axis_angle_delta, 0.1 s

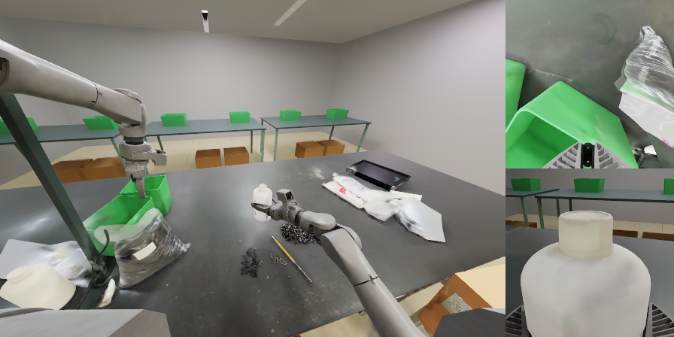R 463 -24 184, 77 53 -34, 56 -83 -1, 106. L 378 495 286, -5 22 -97, -87 -49 -7, 8. Base. Camera -107 28 693, 87 0 -49, 0 -100 1

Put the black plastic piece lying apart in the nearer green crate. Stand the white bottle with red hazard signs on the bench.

right position: 0.7 2.4 -0.7; rotation: -0.23 0.09 0.97 1.9; gripper: 9.5
left position: 0.3 2.8 0.0; rotation: 0.15 -0.31 0.94 3.6; gripper: 0.8
base: 0.0 0.0 0.0
